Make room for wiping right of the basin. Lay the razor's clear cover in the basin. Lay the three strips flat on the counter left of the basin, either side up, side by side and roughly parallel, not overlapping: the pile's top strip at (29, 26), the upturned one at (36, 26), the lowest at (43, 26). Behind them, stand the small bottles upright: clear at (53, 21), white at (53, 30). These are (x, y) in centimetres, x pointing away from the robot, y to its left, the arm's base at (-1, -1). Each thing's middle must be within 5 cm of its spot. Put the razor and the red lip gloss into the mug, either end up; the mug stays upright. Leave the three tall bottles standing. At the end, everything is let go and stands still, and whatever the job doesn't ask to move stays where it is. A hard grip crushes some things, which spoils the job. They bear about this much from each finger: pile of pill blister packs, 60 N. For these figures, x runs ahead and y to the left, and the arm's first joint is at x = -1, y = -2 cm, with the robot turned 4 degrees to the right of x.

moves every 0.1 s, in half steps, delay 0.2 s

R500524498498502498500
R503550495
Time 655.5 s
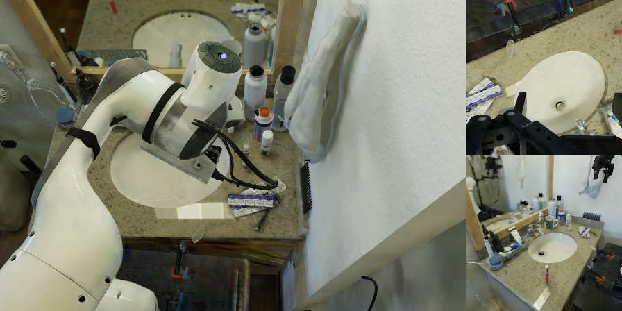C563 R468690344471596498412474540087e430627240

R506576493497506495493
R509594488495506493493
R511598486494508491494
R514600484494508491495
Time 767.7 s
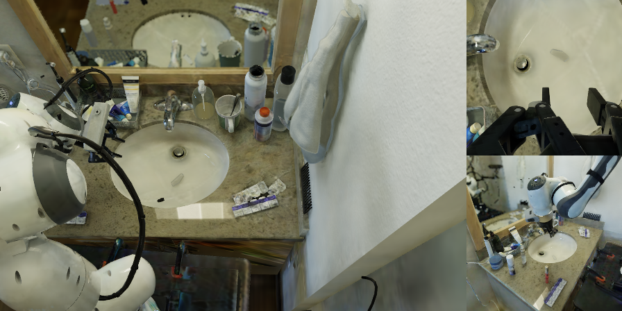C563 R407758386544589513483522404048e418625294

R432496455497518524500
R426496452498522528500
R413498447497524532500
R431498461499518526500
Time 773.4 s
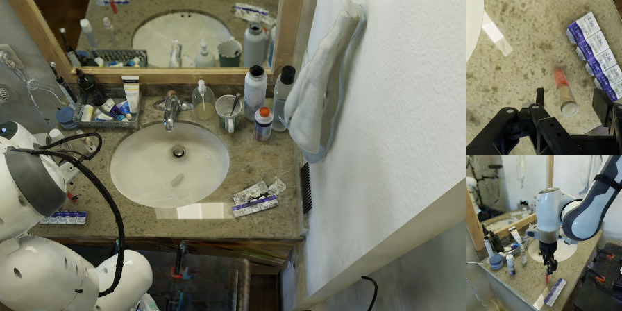C563 R365774361500600500443500418054e412626293

hold
R502496498
R504498499
R504498499
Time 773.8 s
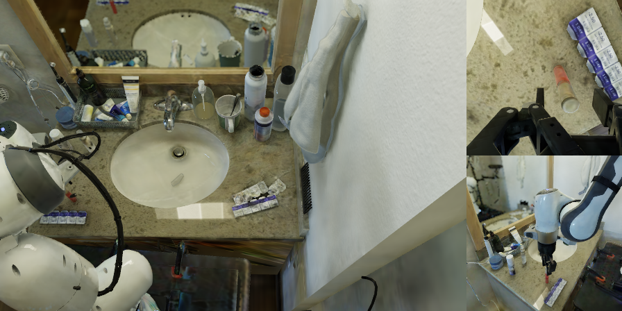C563 R364774362500600500443500418054e411627294

R504498499
R502498498
R503498497
R503498497
R503498497
R503498497500500500460
R503498497500500500460
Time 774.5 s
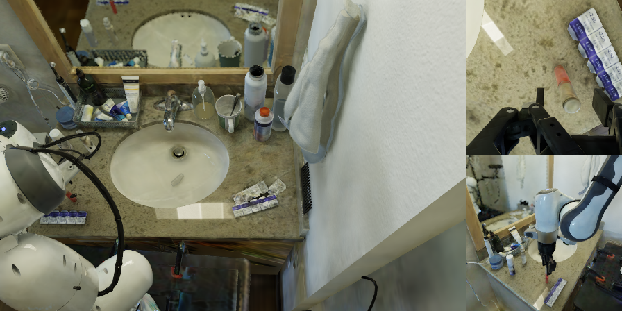C563 R364774362500600500443500418054e411627294

R503498497500500500460
R503498497500500500460
R503498497500500500469
R503498497500500500480
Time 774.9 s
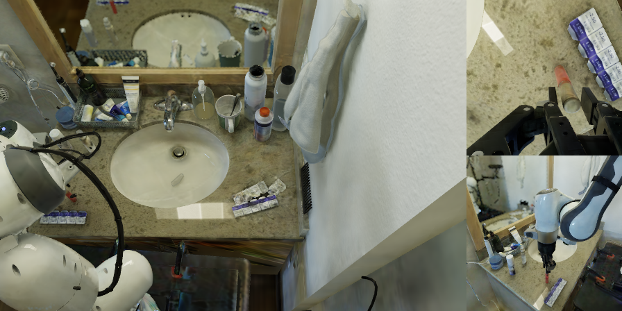C563 R365774362500600500443500418018e411627294

R503498497500500500483
R503498497500500500483
R503498497500500500483
R500498498
hold
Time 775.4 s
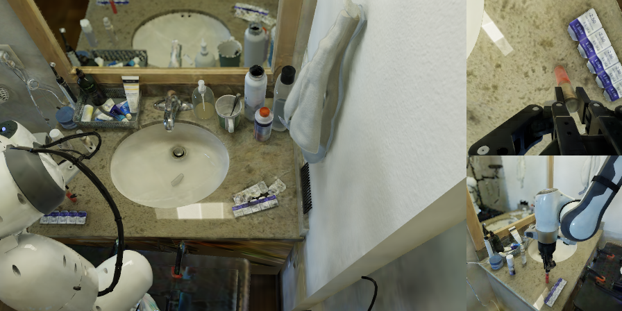C563 R365774362500600500443500418017e411627294

hold
hold
R500478502
R500458500
R500440500
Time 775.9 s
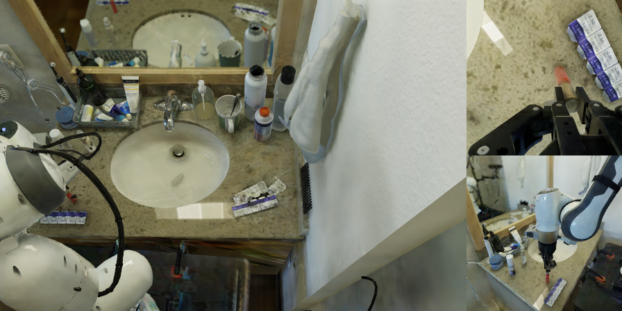C563 R365773362500600500443500418017e413626292

R500430500
R502446502
R503466503
R505486503
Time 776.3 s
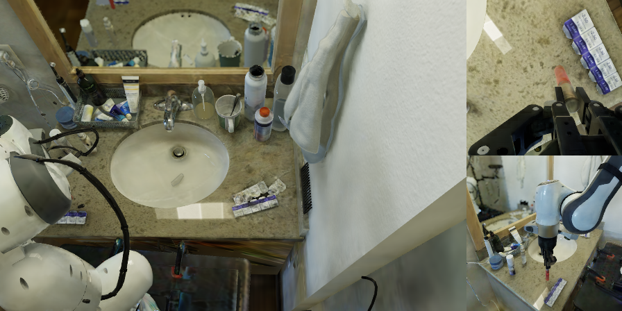C563 R364766361499600500443499418017e416624289

R507500504
R507506504
R507506504
R505504505
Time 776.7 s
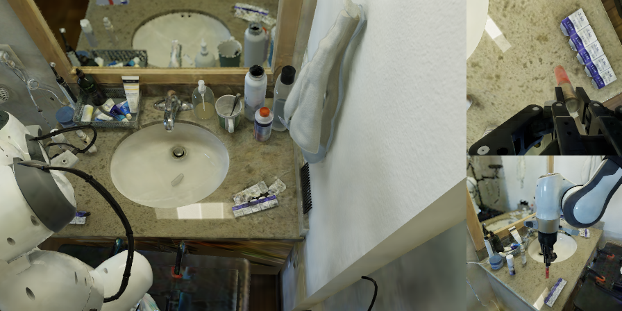C563 R364764361499600500443499418017e418624287

R503504505
R501504504
R499504504
R499504504
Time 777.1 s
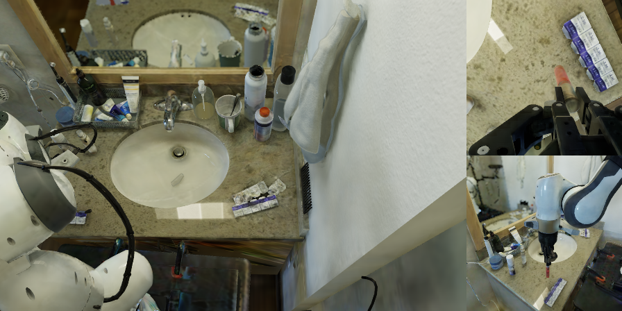C563 R365764361500600500443500418017e418624287

R499502504
R497502503
R497502503
R497500505
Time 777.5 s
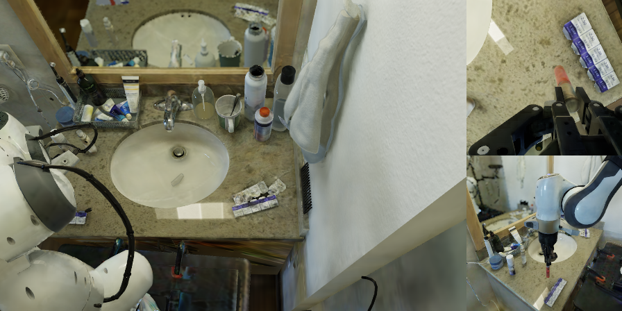C563 R365764361500600500442500418017e417624287

R495500505
R495498505
R496500501
R498500500
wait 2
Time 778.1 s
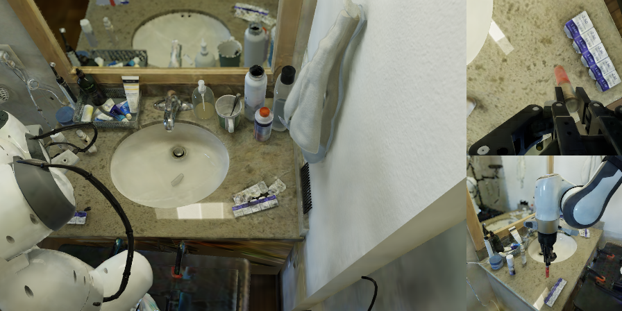C563 R365764362500600500442500418017e417624288

R522494513502508500490
R544488526504516501490
R567484539506522501490
R580478546507526504490
R586472547507528504490
R565474532507522504490
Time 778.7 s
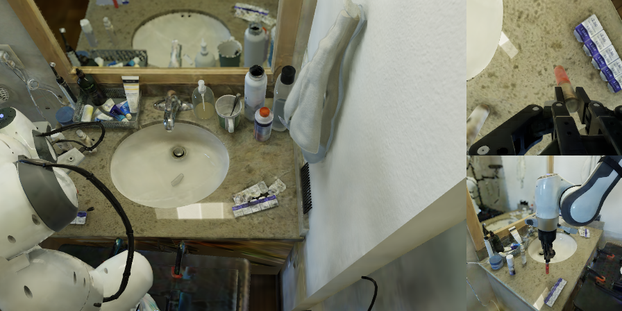C563 R372764367501600501435502424017e419624288

R563472530509522504490
R565472530509524504490
R576472535509526504490
R564476526509520504490
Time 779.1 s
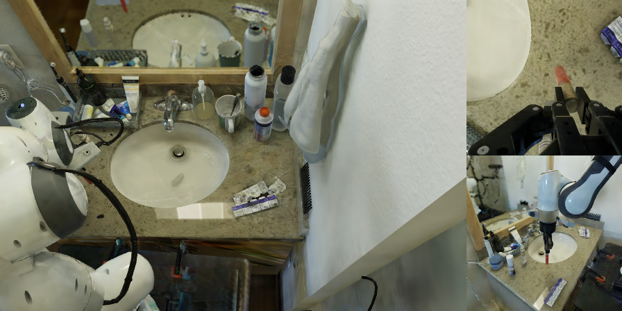C563 R382761374501600503426503432017e422623288

R566474528509522504490
R567474531509524506490
R574472536511526506490
R561476531509522504490
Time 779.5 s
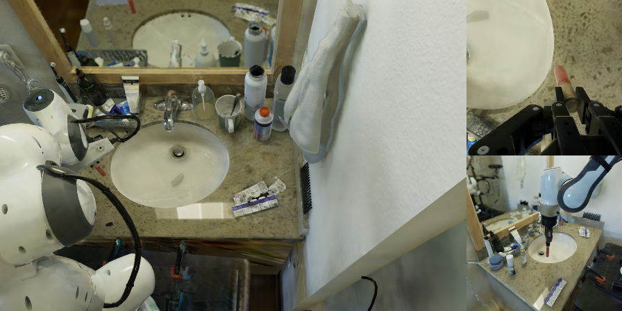C563 R393759379501600506419504442017e424623287

R562474534511522504490
R564474536511524504490
R573472542511526504490
R560476533509522504490
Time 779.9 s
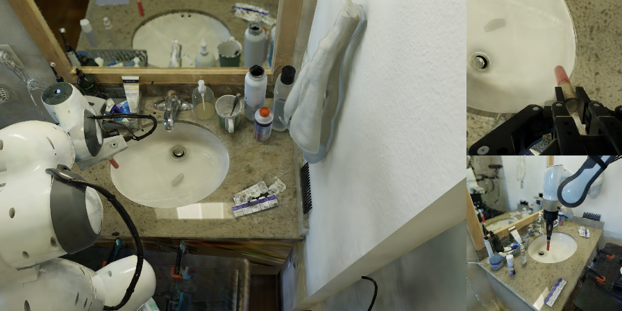C563 R403757385501600509412505452017e427623287

R562474536510522502490
R565474540510524502490
R572474544512526502490
R560480537510520502490
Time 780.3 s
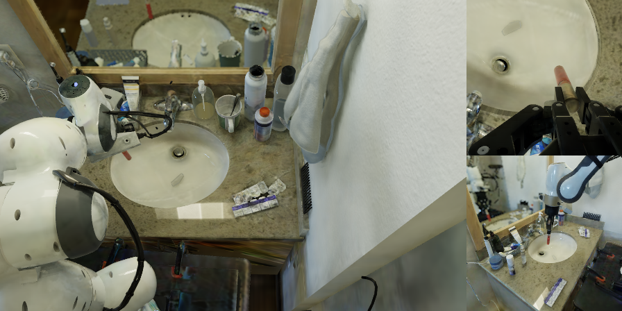C563 R413754390502599511407506463017e428623287

R563482538510522502490
R567482543510524502490
R575482551510526502490
R562488544508522502490
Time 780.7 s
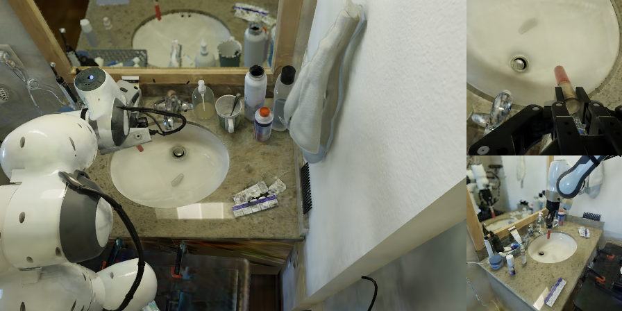C563 R423750396503599514403506475017e430623287

R564490546508522502490
R563490548508524502490
R573488552509528504490
R558490545507522504490
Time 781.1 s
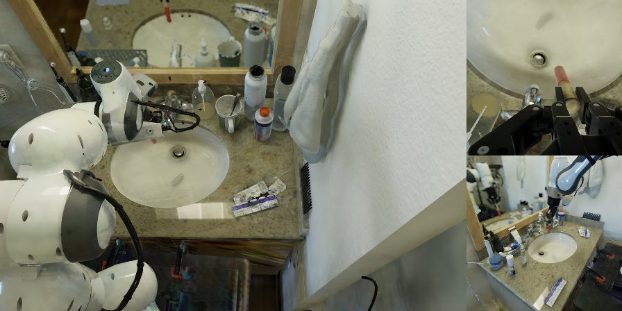C563 R434748401505598517401507486017e430623289

R560490545509524504490
R561490550509526506490
R570488554509530506490
R558490547509524504490
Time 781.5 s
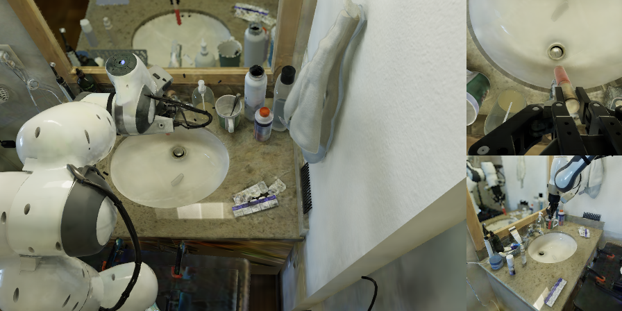C563 R446745408507598520400507500017e431624293

R561492548507524504490
R563494550509526504490
R572492556509530506490
R559494547507524504490
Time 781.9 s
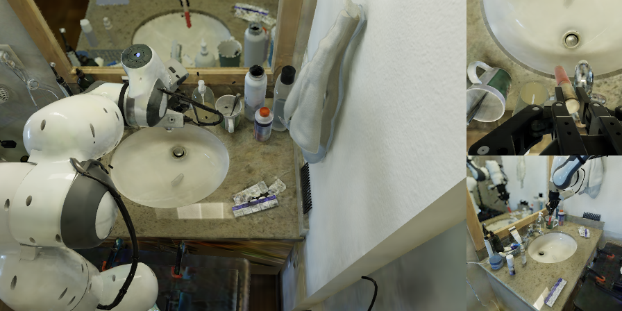C563 R454743413509597521401507511017e430625297

R563496548507524504490
R565498551507526504490
R574496555509528506490
R562498546507524506490
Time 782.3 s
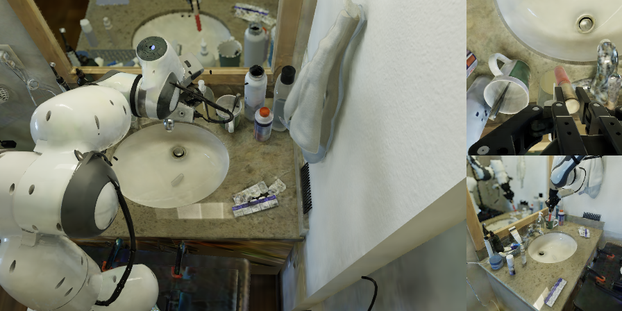C563 R464741419511597523403506523017e430627302

R565500549507524504490
R563502548505524503490
R561502548505522505490
R556504543505520505490
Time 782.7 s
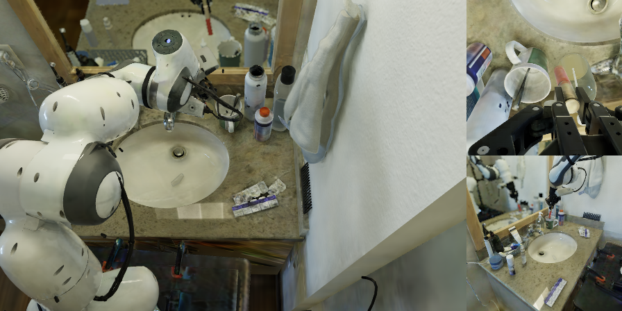C563 R475740425514596525406504535017e430630307

R542504533505516505490
R533506527503514505490
R526504524503512507490
R524504521503512507490
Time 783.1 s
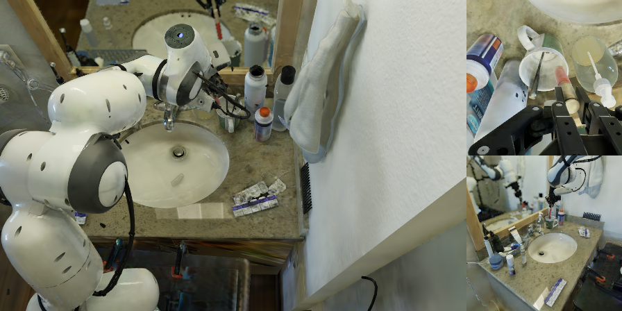C563 R483740430516595526410504542017e431633313

R523504519503510507490
R519504518503510505490
R517504516503508505490
R515504515503508507490
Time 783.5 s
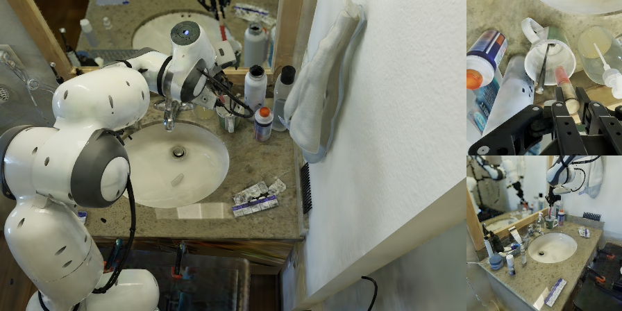C563 R486740432517595526411503546017e431634315

R515504515503508507490
R512504511503506507490
R506504509503504507490
R503504507503504507490
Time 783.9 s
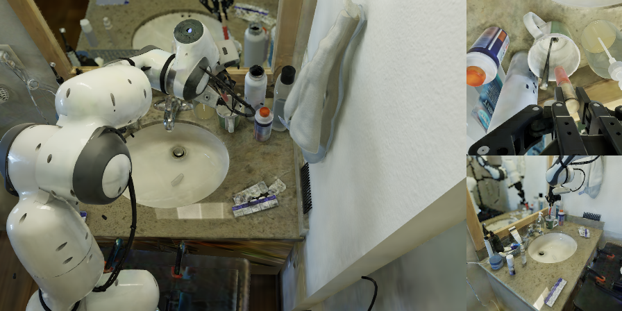C563 R488740434518595526413503549017e431635317

R499504504503502507490
R499504504501502506490
R497504503501502506490
R499502504
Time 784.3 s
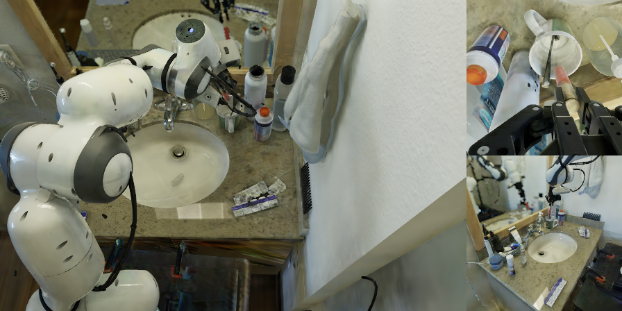C563 R489740434517595526413502550017e431636317

R499502504
hold
hold
hold
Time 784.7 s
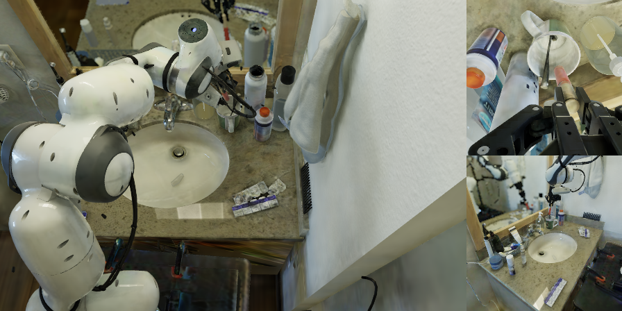C563 R489741435516595526414500551017e432636318

hold
hold
hold
R500524502
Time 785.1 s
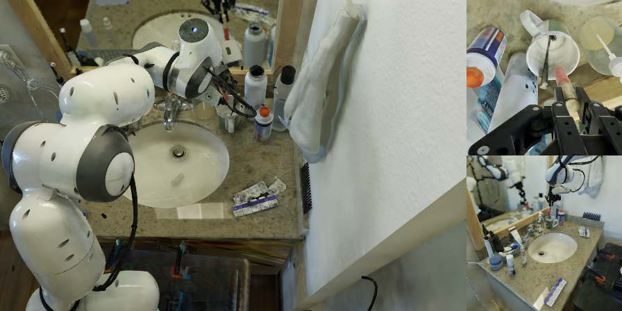C563 R489741435515595526413500550017e432636318

R499550506
R498576508
R502590511
R506570511503500495490
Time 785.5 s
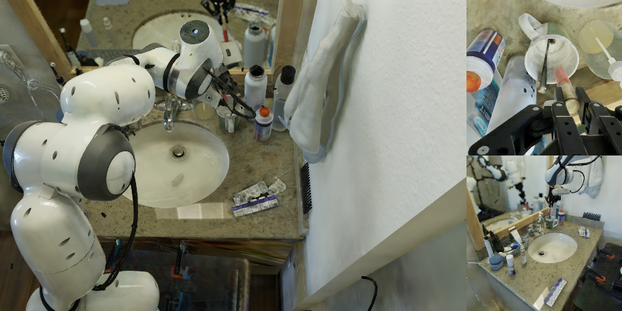C563 R488747435514596525413499550017e432638321

R506562511505500495490
R504552511505500495490
R502546511505500497490
R504534509
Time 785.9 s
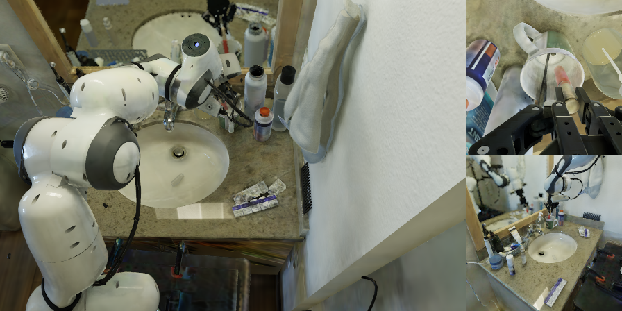C563 R488757435514596525413500550017e432642325

R504530509505500497490
R506524509505500497490
R504520509507500497490
R504518511505500497490
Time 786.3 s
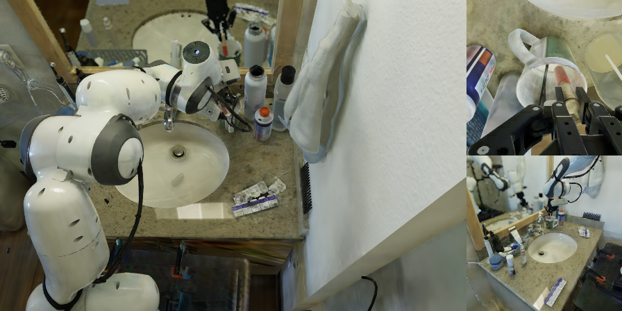C563 R487763436514596524413500550017e433645328

R504518509505500497490
R504518509505500497490
R504518509505500497490
R506512509505500495490
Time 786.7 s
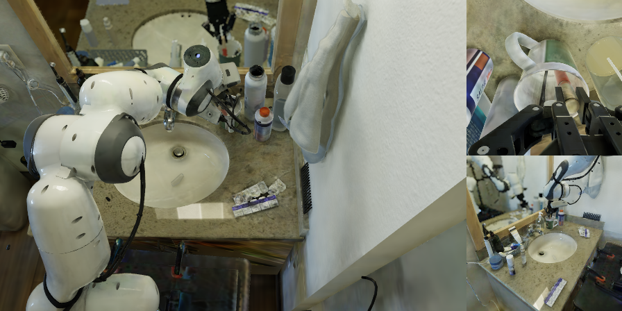C563 R487766436514596524413500550017e433646329

R506506509505500495490
R504502509505500497490
R504498509505500497490
R505496507505500497490
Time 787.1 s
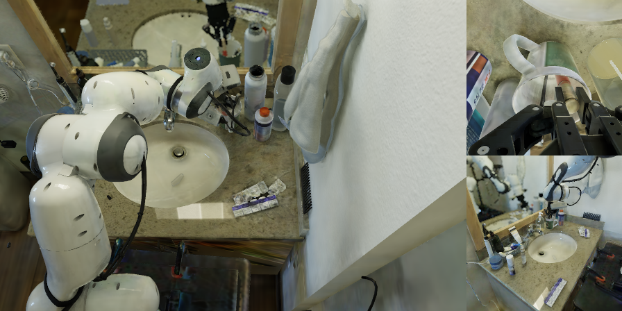C563 R487768436514596524413500550017e433647330

R503498505
hold
hold
hold
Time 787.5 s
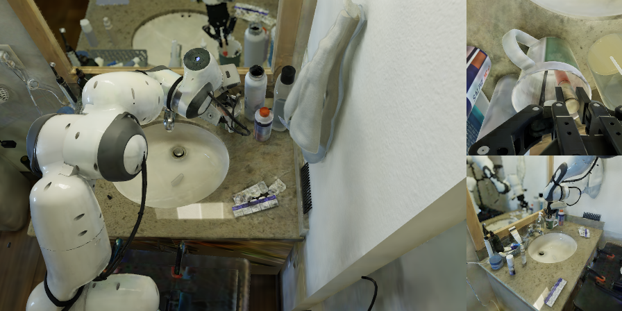C563 R488767437515595526413500550017e433647330

hold
hold
R499500496
R499500496
R499500496
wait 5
R498496500500500500517
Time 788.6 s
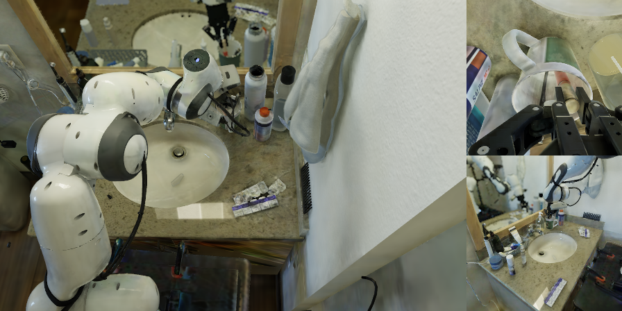C563 R488768437516595526413500550017e433647331

R498496500500500500517
R498496500500500500517
R498496500500500500509
hold
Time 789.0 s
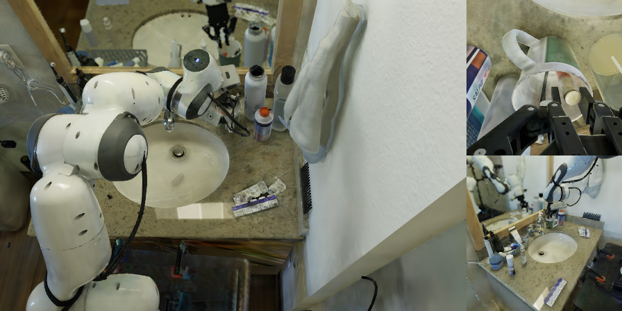C563 R488768437516595526413500550034e433647331

hold
hold
hold
hold
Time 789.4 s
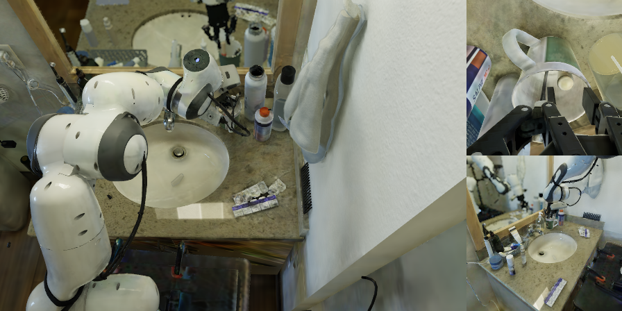C563 R488768437516595527413500550033e433647331

hold
hold
R497476493
R496452489
R498428463498506502500
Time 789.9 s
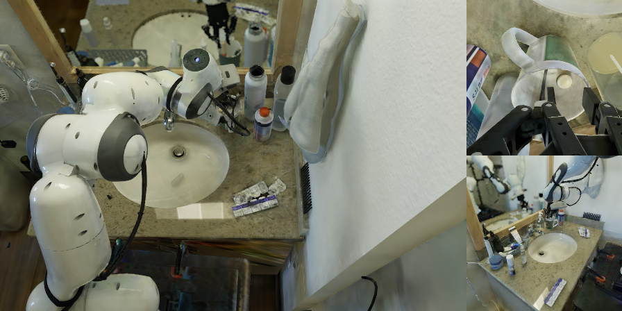C563 R488767437516595527413500550033e433646329

R500416433493510503500
R503446407489516506507
R506482393486520507507
R509514389484522507505
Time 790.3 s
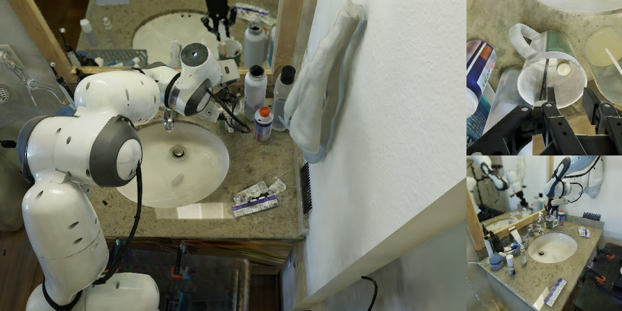C563 R488757431515595526415499553037e432641323

R511532392485524505500
R512536396485524503500
R513532401487522503500
R514528403487522503508
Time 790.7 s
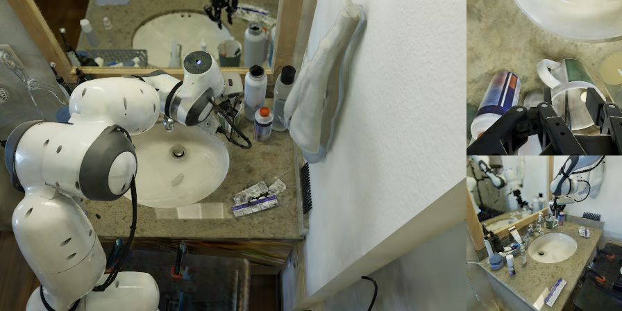C563 R489760417514597519420500560040e433636318

R516524405489524504508
R518522408489524504507
R519522408489524504505
R521522408489524504505
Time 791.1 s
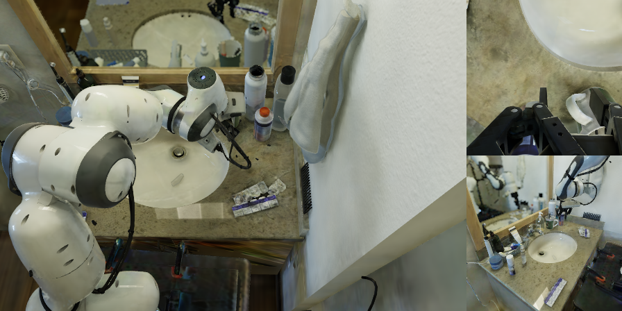C563 R491766403513599511427502568048e433634315

R525522409489526504505
R533522413487526503500
R541522415487526503500
R546522418487526503500
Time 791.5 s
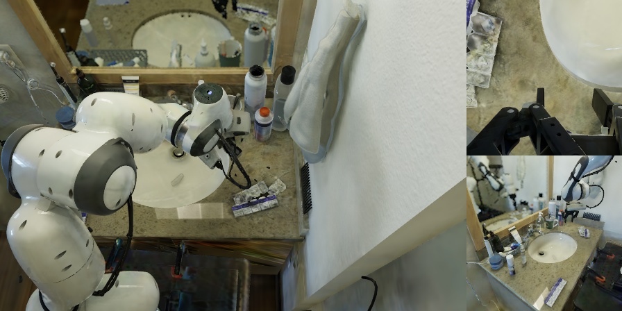C563 R494771389511599504434504575053e435633313

R555522424487526503508
R559520435489524504508
R560516449489520502507
R555516461491518502500
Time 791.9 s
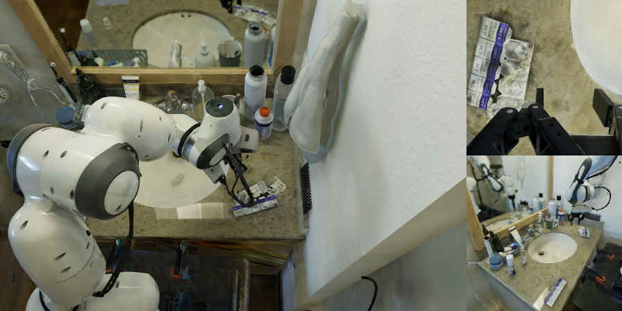C563 R500776376508600498443506582061e437633312

R546514475492514500500
R542514484492512500500
R541514490494510501500
R542512497494510501500
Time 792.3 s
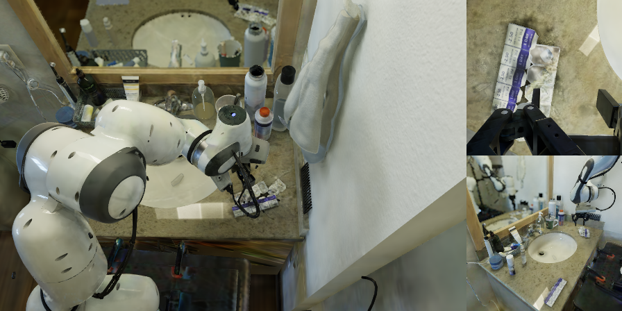C563 R504777371506600495447508585061e439633312

R543510499494510501500
R542510503494508501500
R540510504494508501500
R540510504494508501500
